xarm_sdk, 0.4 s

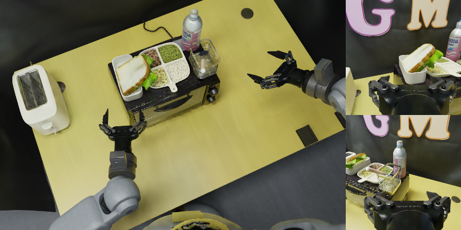R 536 -263 341, 63 60 -50, 69 -72 1, 101. L 440 168 275, 96 0 -29, 0 -100 0, 101. Camera 84 35 1249, 31 -2 -95, -7 -100 0
right.set_servo_cartesian([535.6, -263.4, 340.6, 179.4, -60.1, 44.3])
right.set_gripper_position(845)
left.set_servo_cartesian([440.2, 167.6, 274.7, -179.8, -72.9, -0.3])
left.set_gripper_position(846)

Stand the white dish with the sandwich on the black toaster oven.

finish()
